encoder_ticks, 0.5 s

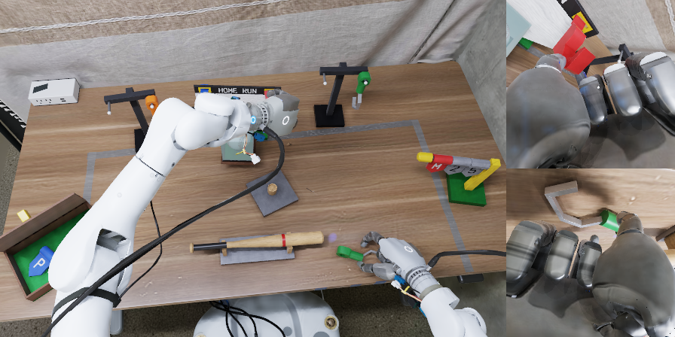R joints -105 -25 13 -130 -38 -6 19, 355 -253 29, 18 38 -91, -91 42 -1, 40, tips -52 -135 240, -48 -185 240, -21 -138 141, 0 -139 138, 20 -145 131. L joints -7 24 53 -84 105 -57 3, 671 -54 252, 80 2 -59, 3 -100 1, 17, tips -49 148 233, -48 174 234, -21 140 139, 0 142 135, 20 148 127. Camera 115 69 1030, 47 -6 -88, -13 -99 0
849,1766,2201,567,1612,1979,2261,40,-52,-135,240,-48,-185,240,-21,-138,141,0,-139,138,20,-145,131,1968,2321,2651,1093,3244,1402,2080,17,-49,148,233,-48,174,234,-21,140,139,0,142,135,20,148,127

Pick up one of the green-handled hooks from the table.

861,1770,2178,588,1599,1979,2245,0,-46,-146,237,-45,-172,237,-21,-138,141,0,-139,138,20,-145,131,1967,2317,2653,1098,3246,1403,2081,0,-49,148,233,-48,174,234,-21,140,139,0,142,135,20,148,127
